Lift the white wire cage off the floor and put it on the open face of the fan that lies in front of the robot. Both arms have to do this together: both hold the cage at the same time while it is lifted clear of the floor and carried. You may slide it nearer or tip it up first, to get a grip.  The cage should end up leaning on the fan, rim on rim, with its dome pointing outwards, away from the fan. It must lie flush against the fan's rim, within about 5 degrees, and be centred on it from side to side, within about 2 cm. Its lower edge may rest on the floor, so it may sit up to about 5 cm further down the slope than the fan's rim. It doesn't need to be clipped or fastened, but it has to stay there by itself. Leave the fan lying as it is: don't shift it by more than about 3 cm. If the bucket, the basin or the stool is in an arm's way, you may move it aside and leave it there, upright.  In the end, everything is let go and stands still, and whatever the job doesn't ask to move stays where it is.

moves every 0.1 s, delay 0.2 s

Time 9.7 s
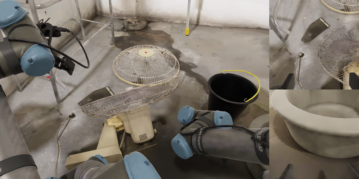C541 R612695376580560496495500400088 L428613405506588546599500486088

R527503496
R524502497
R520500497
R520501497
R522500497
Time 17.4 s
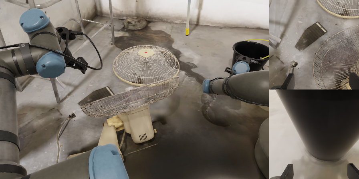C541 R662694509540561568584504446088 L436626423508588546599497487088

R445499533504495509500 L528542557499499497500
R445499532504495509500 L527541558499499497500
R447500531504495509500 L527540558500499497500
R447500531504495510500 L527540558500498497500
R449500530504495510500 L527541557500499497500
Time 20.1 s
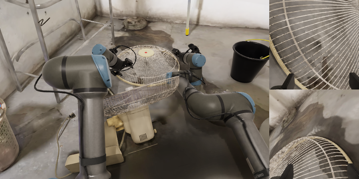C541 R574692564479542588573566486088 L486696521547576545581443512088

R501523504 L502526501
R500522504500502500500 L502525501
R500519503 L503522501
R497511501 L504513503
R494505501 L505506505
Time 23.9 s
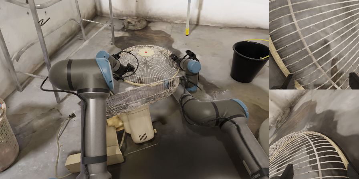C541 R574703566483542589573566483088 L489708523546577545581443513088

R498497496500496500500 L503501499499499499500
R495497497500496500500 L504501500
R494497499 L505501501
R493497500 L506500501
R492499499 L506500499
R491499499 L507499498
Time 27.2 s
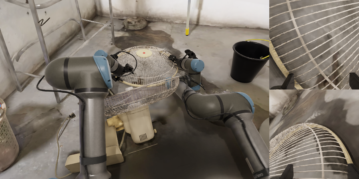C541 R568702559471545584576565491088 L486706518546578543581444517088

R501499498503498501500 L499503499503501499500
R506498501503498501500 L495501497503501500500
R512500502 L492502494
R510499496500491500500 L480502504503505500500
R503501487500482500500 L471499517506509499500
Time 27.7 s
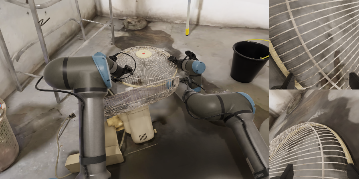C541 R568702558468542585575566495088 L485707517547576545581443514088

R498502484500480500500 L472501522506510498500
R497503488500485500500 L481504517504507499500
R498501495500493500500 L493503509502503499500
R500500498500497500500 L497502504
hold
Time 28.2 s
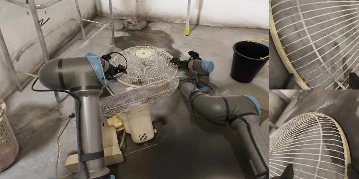C541 R569703554450543576574566511088 L475707523553573544581441501088

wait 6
R499498502 L499500501500501500500
R499498504 L499500502499502501500
R498497507501502500500 L498499503498504501500
R497501508 L498499504498505502500
R494502506 L501499505499503501500
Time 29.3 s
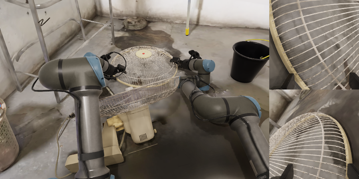C541 R569702554450542575574566512088 L475707524553573543581441500088

R492502504 L504500505
R492504501 L506500504
R492503501 L507500503
R493504499 L505499501
R493503499 L505499500
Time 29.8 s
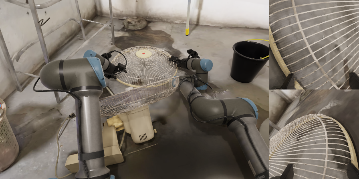C541 R566701556451542576574566512088 L475707526554574541581442498088

R492503498 L506499499
R491502499 L507498499
R491502498 L506498499
R492502498 L506498499
R492502498 L506498498
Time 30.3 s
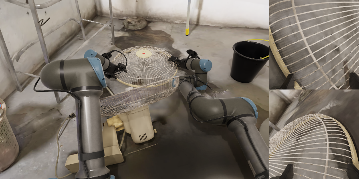C541 R566701557452542577575566511088 L476707527553574541581442499088

R491502499 L506498498
R491502499 L506498498
R492502499 L506498499
R492502498 L506498499
R492502498 L506498499
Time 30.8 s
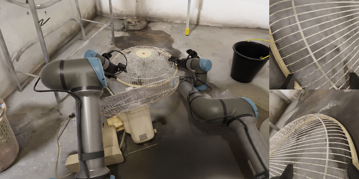C541 R566701557452542577575566511088 L476707527553574541582442499088

R492502498 L506498499
R492502498 L506498499
R492502498 L506498499
R492502498 L506498499
R492502499 L506498499
R491499498498499501500 L507495498499501499500
R491496498 L508492498498501499500
R493492495496499500500 L510486495497501499500
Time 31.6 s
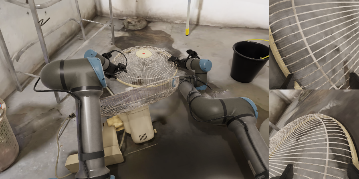C541 R566701557452542577575566511088 L476707527553574541582442499088

R494487493496499499500 L511481494497501498500
R498483488495499499500 L514477489496502498500
R500481485495499499500 L517476485495502498500
R502480482493499499500 L519472482494501498500
R502478481493499499500 L519472480494501497500
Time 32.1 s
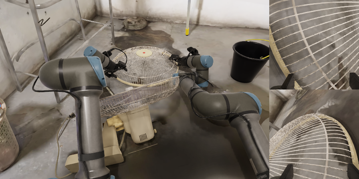C541 R567697554453547574575565506088 L477703524554576536581441503088

R502478480493499499500 L518472479494501497500
R502478480493499498500 L519472479494501497500
R502479479493498498500 L519472479494501498500
R502480479493498499500 L519473478494501498500
R502481478494499500500 L518474478494502497500
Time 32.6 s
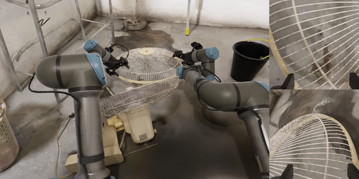C541 R572688545455557569577563499088 L481692515556578528579440510088

R502481478494499499500 L518475477494501497500
R503482477494499499500 L518476477494501497500
R503482478494499499500 L519476477495501498500
R504483477494499499500 L519477477495501498500
R504483477494499499500 L519477477495501498500
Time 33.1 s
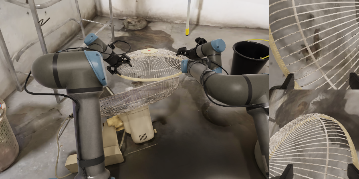C541 R576680536456564563579561493088 L486683505558579519578439516088

R505484477494499499500 L520478476495501497500
R505484477494499500500 L519478476495501497500
R505484477494499500500 L520479476495501497500
R505485477494499500500 L519479477495501498500
R504487480495499499500 L518482479496501498500
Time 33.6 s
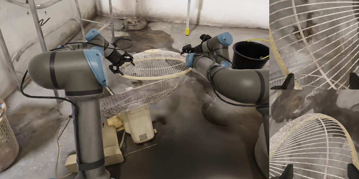C541 R581673526457571556580559487088 L491675495560579512576439521088

R503489482496499499500 L517484482497501498500
R501493487 L515488487
R500495490 L514490490
R497500495 L511496493
R496503496502498502500 L508501495502500499500
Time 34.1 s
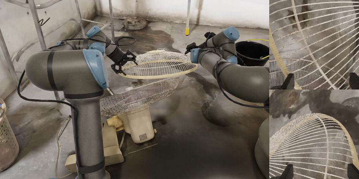C541 R585668518459575552581556483088 L495670487561579507576440525088

R498503499502498502500 L503501497
R502502500 L500498498
R506500500 L497495497502501500500
R509502499501500500500 L493498495503501501500
R513507499498502507500 L488501496503492496500
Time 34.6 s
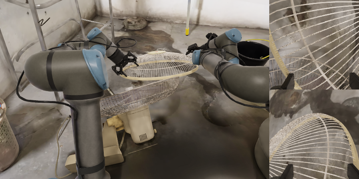C541 R586668517457573553580558485088 L496671486561578508575439524088

R513509499495503514500 L484504498502483491500
R513510501491504521500 L484505501502475486500
R510511501490504522500 L485504503502474485500
R509511502490505522500 L486503505502473485500
R509511501490505522500 L485503506502473485500
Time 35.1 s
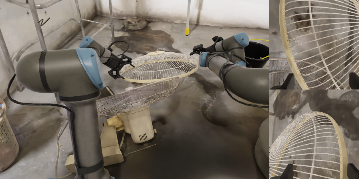C541 R592671516446567550568570479088 L491673485566571524561430536088

R509510502491504520500 L487503505502476487500
R508509502491504518500 L488505504501478487500
R506508501493503513500 L491504503501484491500
R504507501495502510500 L493503502500488493500
R502504501498501505500 L497502501500494497500
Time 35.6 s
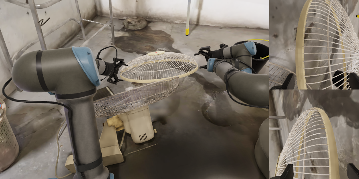C541 R596674517429554546541584464088 L485674488565555552527419552088

R501503501 L498501500500497498500
hold
hold
hold
hold
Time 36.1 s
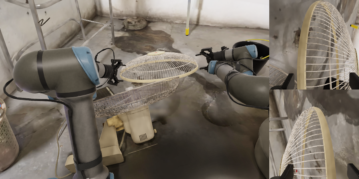C541 R596675517427550546535586462088 L483675489564552557519418553088

R499503506500497500500 L505502496499498501500
R498504511500495501500 L509503493499496502500
R495506519500492501500 L516504491498494503500
R493508522500491501500 L518504492498493504500
R490508518500493500500 L516505498499495503500
R488508510500497500500 L511505504
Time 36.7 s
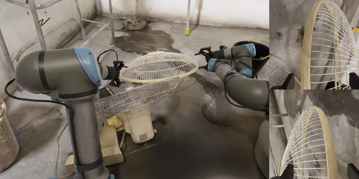C541 R596677521423550540537586464088 L486677486559555559518419556088

R490507504 L507504507
R493505503 L506504506
R496504502500500500460 L503502503500500500460
R497502501500500500460 L502501502500500500460
R499503501500500500460 L501500501500500500460
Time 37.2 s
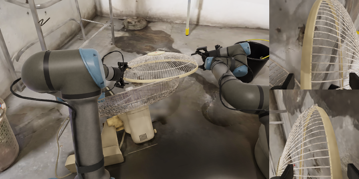C541 R592679525422550537538586465088 L491679487556556561518420557087

R499501500500500500460 L501500501500500500460
R499502500500500500460 L501501500500500500460
R499502500500500500460 L501501500500500500460
R499501500500500500460 L501501500500500500460
hold
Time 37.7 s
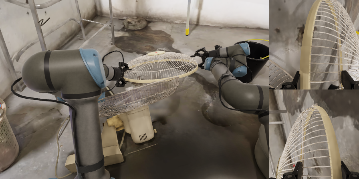C541 R592680525422550538538586466062 L491679488556556561518420557067

hold
R499495500 L501494500
R499488501 L501488500
R498476502 L500475501
R498464503 L500465502
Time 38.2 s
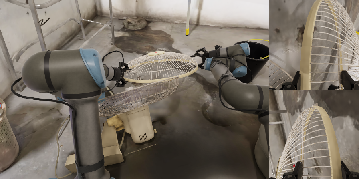C541 R592679525422550538538586465062 L491679488556556561517420557067

R491457489499499499490 L493457489498500499490
R485455476497499498490 L487456476496500499490
R478458460494499497490 L481458459494500498490
R476461455493499497490 L479461454494500498490
R474464451492499497490 L477464449493500497490
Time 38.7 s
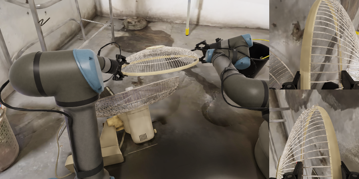C541 R588665521422552535539584462062 L487664483556558559516422561066

R473464451493499497490 L477464450493500497490
R470469452493499497490 L474469448493499497490
R468474452492498497490 L472474447493499497490
R462482454492497497490 L469482446492498496490
R461487455491497496490 L467486447492498496490
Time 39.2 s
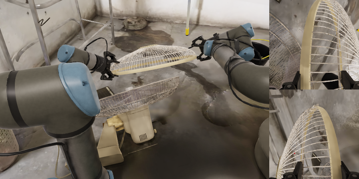C541 R576650499424560527543577453062 L476649460558562552512430570066

R458491457492497496490 L465491447492497496490
R457492457491497496490 L465491447492497497490
R459496459492497497490 L466495449493497497490
R461498460493497497490 L468496452493498497490
R466502464495498498490 L471502460495499498490
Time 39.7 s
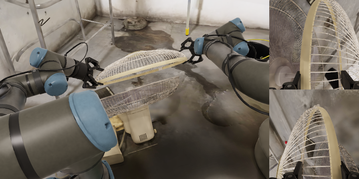C541 R558646480427567515550567445061 L459644436560566546505440580066

R470505468496499498490 L474505466496500498490
R476507474 L479508474
R479507478498499499490 L483508478
R485505484 L488506485500500500490
R488503488 L491505488
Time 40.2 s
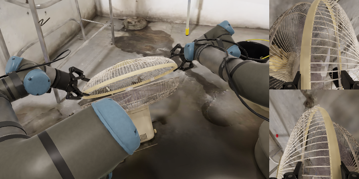C541 R544648466429570509553561441061 L446646420561567542501446584065

R493501493 L496502494
R496499497 L499500497
R498498499
R498498499
R498498499
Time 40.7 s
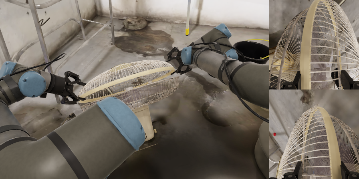C541 R541650462429570508553560440061 L443648416561567542501446584065

R498498499
R498498499
R498498499
R498498499
R498498499
R498498499
R498497499
R498497499
R498499497 L501500499
R499501495 L501502497
R499502494 L501503496
R499501495 L501502497
R498500497500500500516 L501501498500501500516
R498499498500500500516 L501500499500501500516
R498498499500500500516 L501499500500501500516
R499498500500500500513 L501499500500500500511
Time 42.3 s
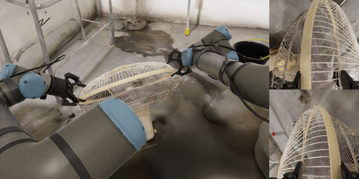C541 R541652460429570508553560440063 L443649415562567542502446584067

R500498500
R500498500
R500498500
R500498500
hold
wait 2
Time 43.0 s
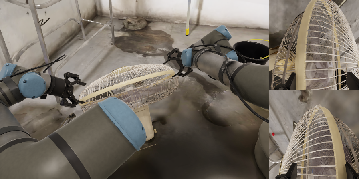C541 R541651460430571508553560440077 L443649415562567541502446584081

hold
R500499501 L499499500
R503498502 L496498498
R506497503 L493497497
R511497504 L490495495
R512497505 L488494494
R515494508 L484491493
R516491511 L480488494
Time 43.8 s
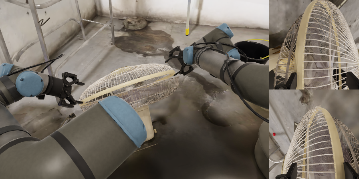C541 R543649461430571508553560440077 L441648414562567541501446584081

R516488515500500500511 L478485497500500501507
R514488516500500500511 L478484499500500501507
R509490514500500500510 L483487501500500500507
R506493510 L488489502
R502498505 L494495502
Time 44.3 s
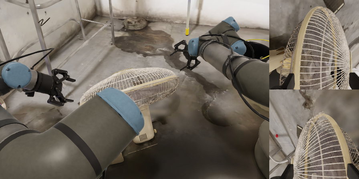C541 R550644466430571508553560440088 L433642412562567541502446584087

R501501502 L497497501
R500503501
R500503501
hold
hold
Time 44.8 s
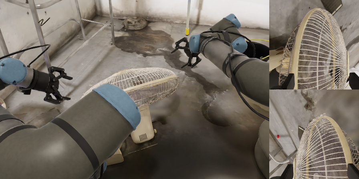C541 R551642468430571508553560440088 L431640413562567541502446584088

hold
hold
hold
hold
hold
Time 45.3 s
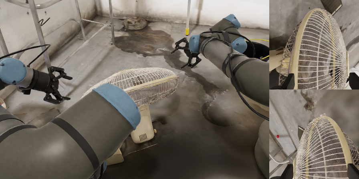C541 R551643468430571508553560440088 L431640413562567541502446584088

hold
hold
hold
hold
hold
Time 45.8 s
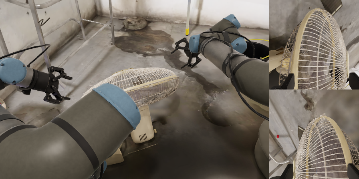C541 R551643468430571508553560440088 L431640413562567541502446584088

hold
hold
hold
hold
hold
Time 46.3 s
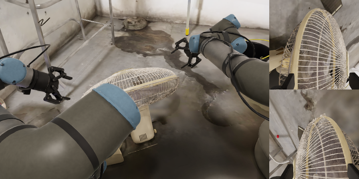C541 R551643468430571508553560440088 L431640413562567541502446584088

done
